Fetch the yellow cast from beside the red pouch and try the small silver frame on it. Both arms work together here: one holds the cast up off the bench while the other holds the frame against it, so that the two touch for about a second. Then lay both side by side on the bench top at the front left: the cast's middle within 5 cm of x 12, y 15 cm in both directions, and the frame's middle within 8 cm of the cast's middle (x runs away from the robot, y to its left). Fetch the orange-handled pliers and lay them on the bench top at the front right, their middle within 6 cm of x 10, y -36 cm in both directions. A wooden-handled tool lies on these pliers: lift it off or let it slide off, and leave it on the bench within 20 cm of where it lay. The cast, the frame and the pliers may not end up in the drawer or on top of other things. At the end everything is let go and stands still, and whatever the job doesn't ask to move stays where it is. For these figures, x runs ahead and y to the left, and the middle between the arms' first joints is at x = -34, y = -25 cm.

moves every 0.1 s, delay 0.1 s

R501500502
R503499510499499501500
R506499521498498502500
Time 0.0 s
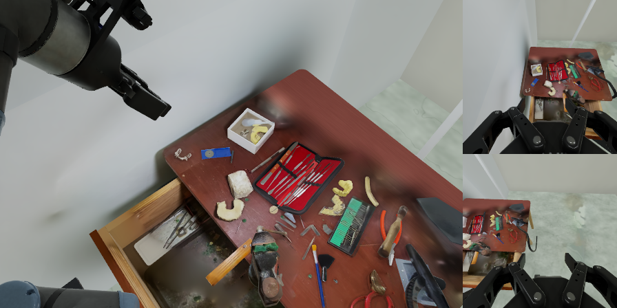C558 R587607208535589530565500424087 L467605346535588533567501426088

R510498536496497504500
R514500553494496506500
R518503569492495507500
R522509584491494509500
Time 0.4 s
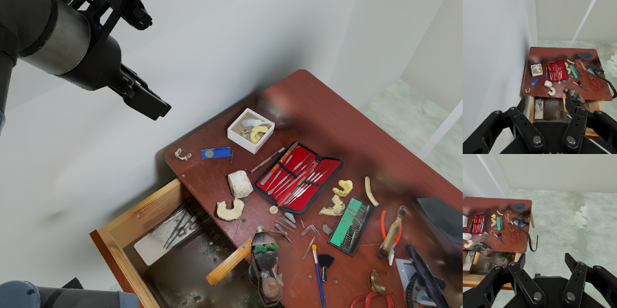C558 R590607215532591528567500426087 L467605346535588533567501426088

R524517598489494510500
R526528611488493511500
R526540622487493512500
R519535596490494509500
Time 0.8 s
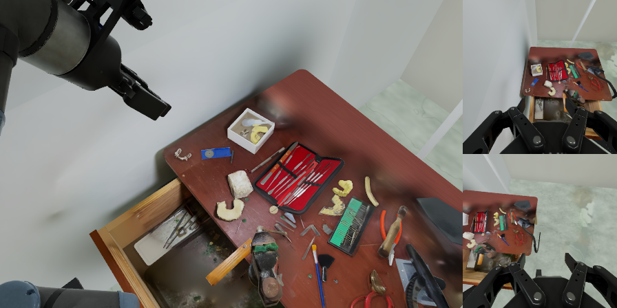C558 R596610237523595522571499429087 L467605346535588533567501426088

R518547602489494510500
R516560607489494510500
R512551585491495508500
R511565595489494509500
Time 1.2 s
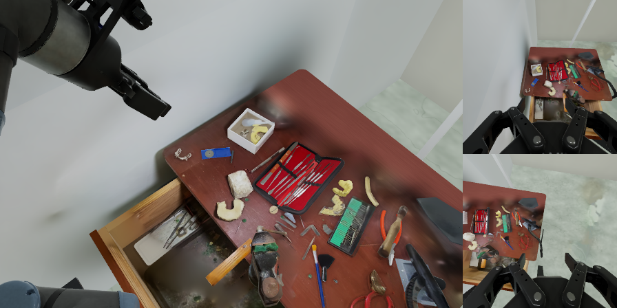C558 R601621262514598514574499433087 L467605346535588533567501426088

R508580600488494510500
R505567580491495508500
R503583586490495509500
R500596587489495509500
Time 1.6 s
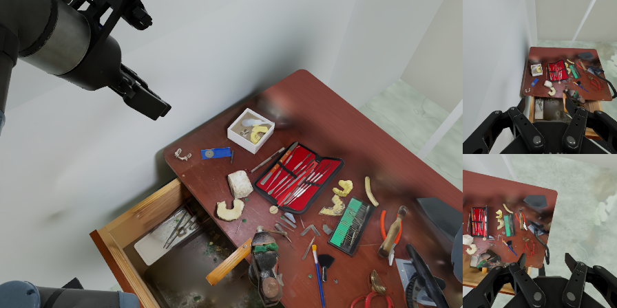C558 R603637285506600506577499436087 L467605346535588533567501426088

R499579569491496508500
R496592571490496508500
R492601569489495508500
R489612568489495509500
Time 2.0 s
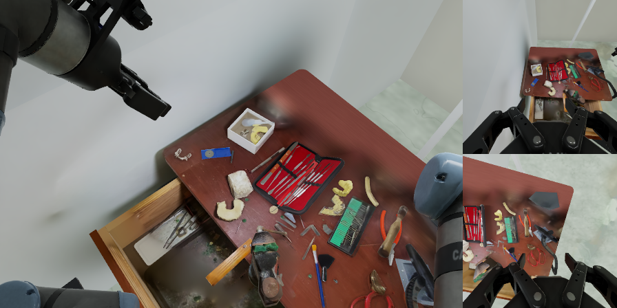C558 R604657303499600498579499439087 L467605346535588533567501426088

R490590552491496507500
R488591547491497507500
R487587540492497506500
R486584535492497506500
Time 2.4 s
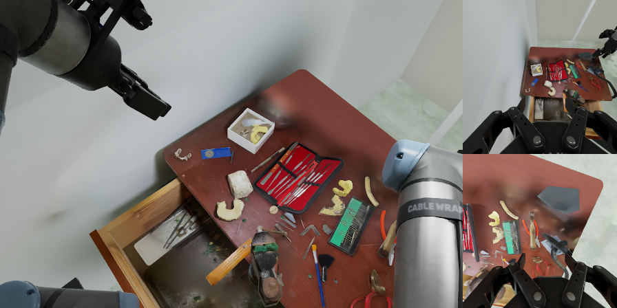C558 R601683318493599489582500442087 L467605346535588533567501426088

R487576529493497505500
R489559521495498504500
R492540513497499503500
R495523507
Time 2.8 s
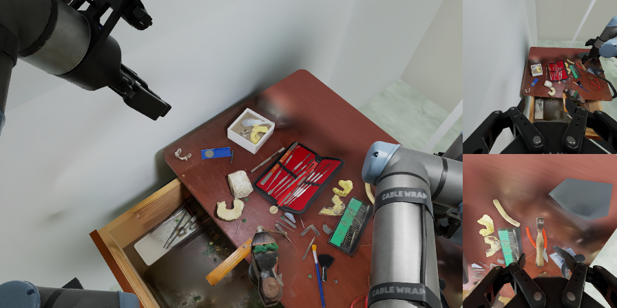C558 R599698324489598484583500444087 L467605346535588533567501426088

R497512504
R498506502
R499503502
R499502501
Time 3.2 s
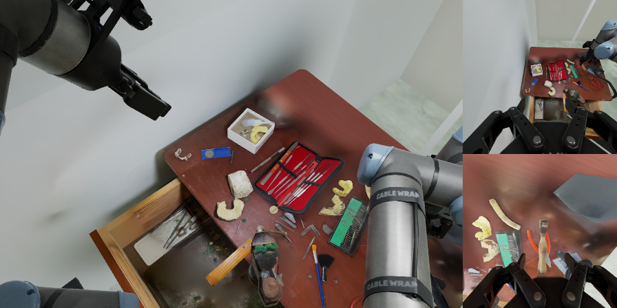C558 R598702326488598483583500444087 L467605346535588533567501426088

hold
hold
hold
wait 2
R498501498500500499460
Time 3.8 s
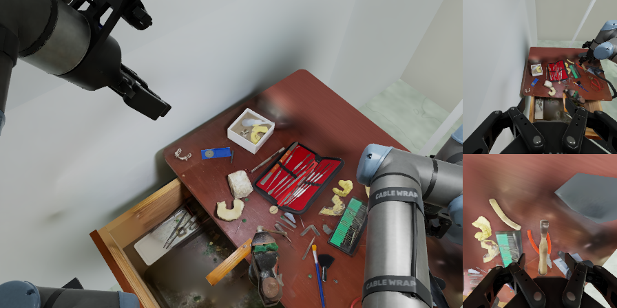C558 R598703326488598483583501444087 L467605346535588533567501426088

R496502496500501499460
R495505495500501499460
R495505495
R496507496500501500460
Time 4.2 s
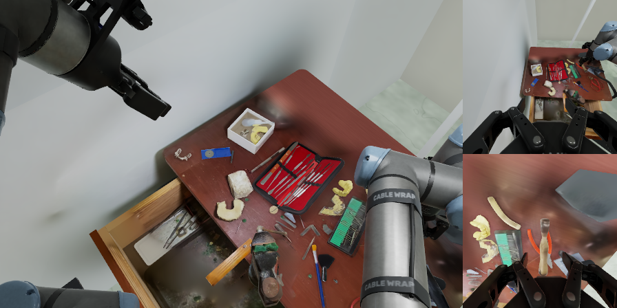C558 R597704325488598483583500444071 L467605346535588533567501426088

R497508497500501500472
R498507498500501500487
R499505499500501500488
R499503499500501500493
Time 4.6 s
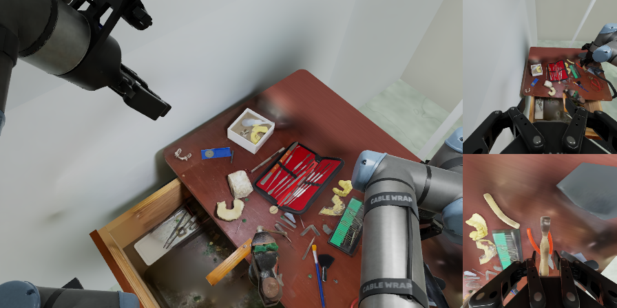C558 R596706324488598483582500443036 L467605346535588533567501426088

R499502499
R500501499500500500464
R500501499500500500464
R500500500500500500464
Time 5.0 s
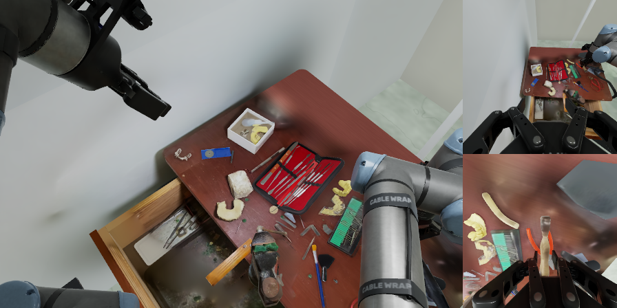C558 R596707324488598483582500443035 L467605346535588533567501426088

hold
R500499500500500500473
R500499500500500500478
R500499500500500500478
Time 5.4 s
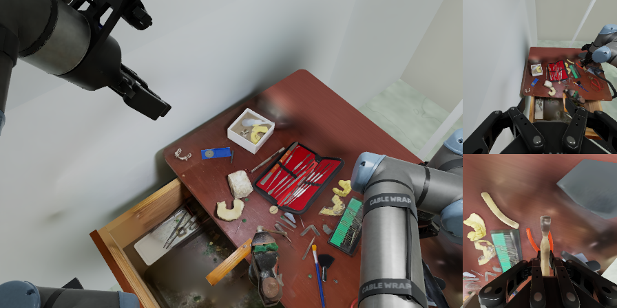C558 R596707324488598483582500443022 L467605346535588533567501426088

R500499500500500500478
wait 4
R500495500
R500491500
R500487500
R500484500
R500482500
R500482500
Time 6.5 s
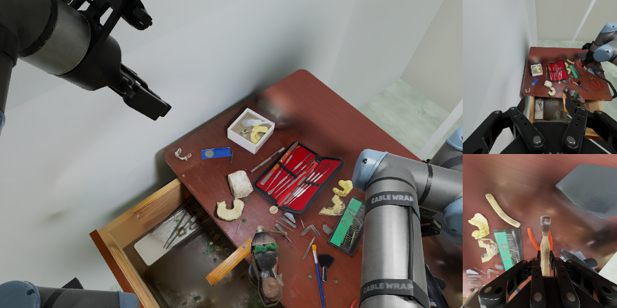C558 R596704324488598483582500443022 L467605346535588533567501426088

R500486500
R500490500
R500495500
R500497499
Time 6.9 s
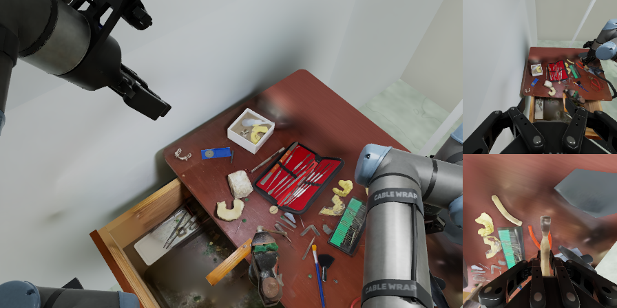C558 R596700324488598483582500443022 L467605346535588533567501426088

hold
hold
hold
hold
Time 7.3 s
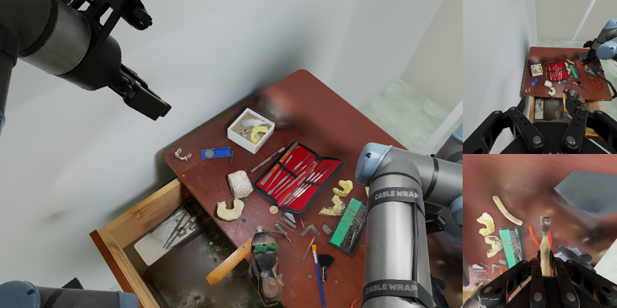C558 R596699324488598483582500443022 L467605346535588533567501426088

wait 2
R505501501500495500490
R511501503500490500490
R517501504500485500490
R521502505500482500490
R523502506500480500490
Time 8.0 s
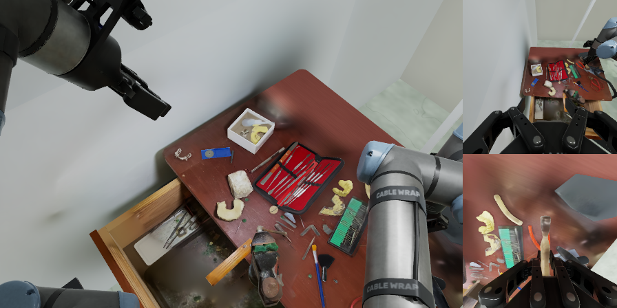C558 R598699325489598482586500450022 L467605346535588533567501426088

R524502506500479500490
R524502506500478500490
R524502506500478500490
R524502506500478500490
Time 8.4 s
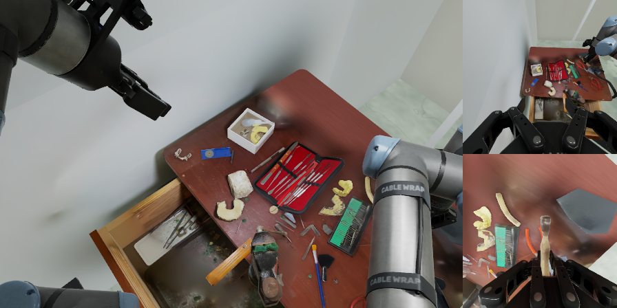C558 R603699326492598480593500464022 L467605346535588533567501426088

R525502506500478500490
R525502506500478500490
R525502506500478500490
R523505506500480500490
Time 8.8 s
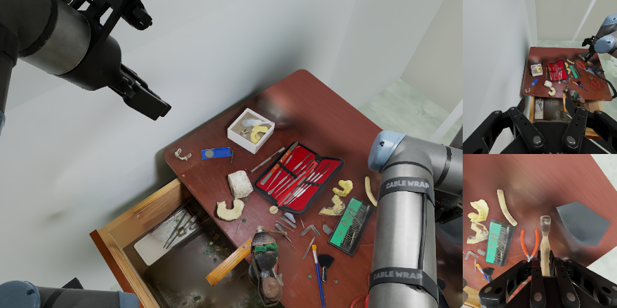C558 R609699327496598480598500481022 L467605346535588533567501426088

R521509505500481500490
R516514504500486500490
R511517503500491500490
R507516502500495500490
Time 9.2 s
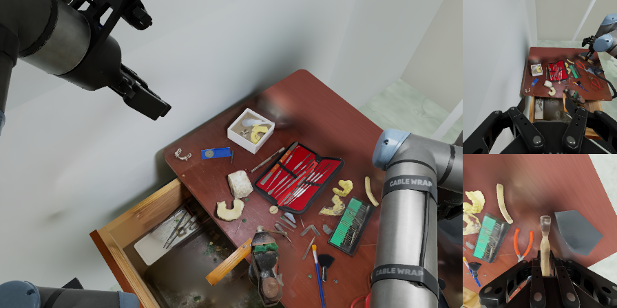C558 R613701328499598479600501497022 L467605346535588533567501426088

R505517503
R503516502
R502517502
R501514501
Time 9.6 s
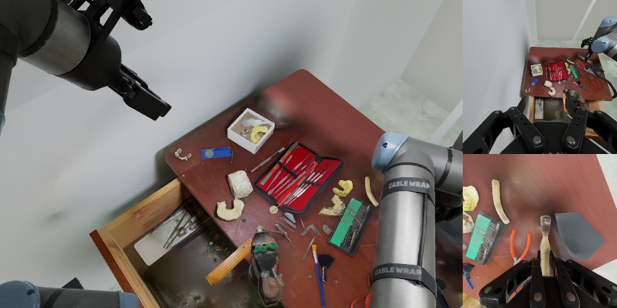C558 R615704328499598479600501500022 L467605346535588533567501426088

R501513501
R501512501
R501510501
R501509501
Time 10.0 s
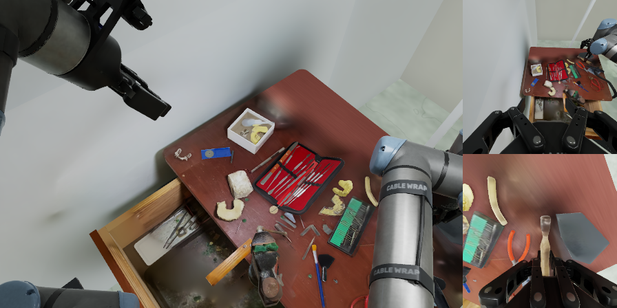C558 R615707328499598479600501500022 L467605346535588533567501426088

R501507501
R501506501
R501505501500500499514
R501504501500500499514
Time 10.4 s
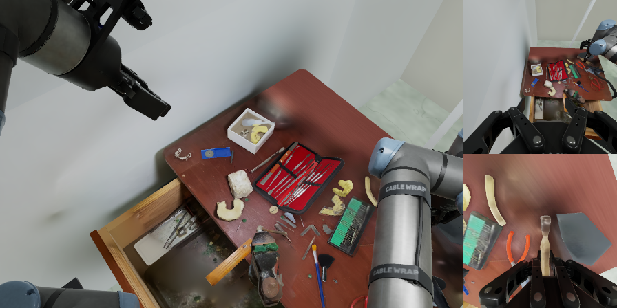C558 R615708328499598479600501500022 L467605346535588533567501426088

R501503501500500499514
R501502501500500500514
R500501501500500500513
hold
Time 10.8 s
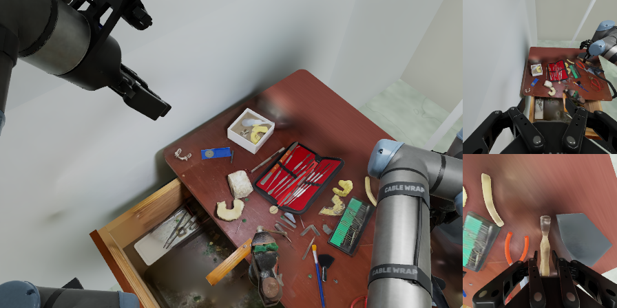C558 R615709328500598479600500500036 L467605346535588533567501426088

hold
hold
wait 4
R499494500500500500527
R500489502500500500527
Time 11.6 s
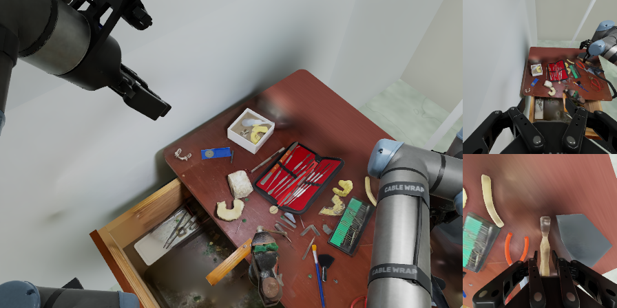C558 R615709329500598479600500500035 L467605346535588533567501426088

R500484503500500500527
R500479504500500500527
R500483504500500500518
R500487503
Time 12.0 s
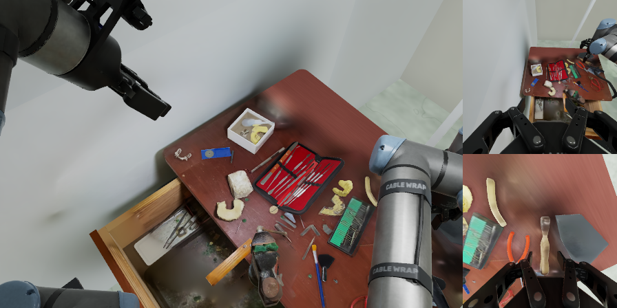C558 R615705329500598479600500500062 L467605346535588533567501426088

R500493502
R500497501
hold
hold
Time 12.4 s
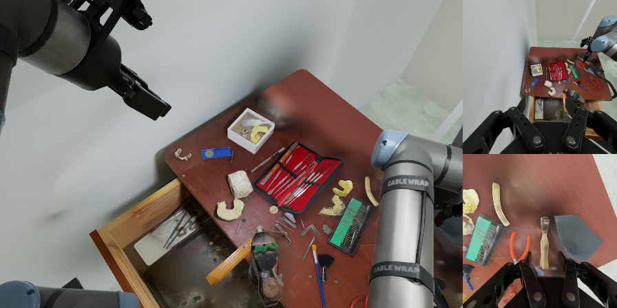C558 R615703330500598479600500500062 L467605346535588533567501426088

hold
R498501501501501500500
R493502502503504499500
R485504504507507498500
R476503506511511497500
R467503505514515497500
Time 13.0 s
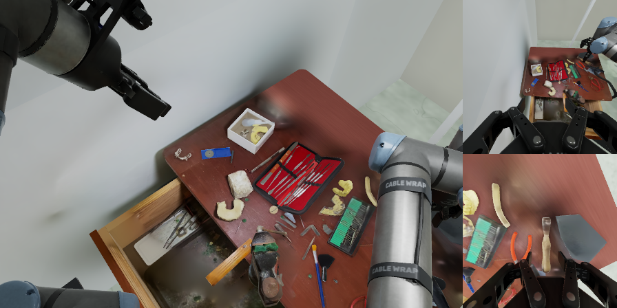C558 R613705330500598480600500497062 L467605346535588533567501426088

R461504502515517498500
R459503498515517498500
R461502495514516499500
R469501494511512500500
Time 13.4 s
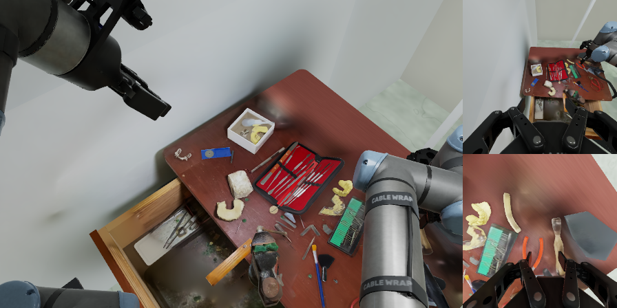C558 R603706330500600493598499482062 L467605346535588533567501426088

R479500495508508500500
R488499497505505500500
R494498499503503500500
R497498500
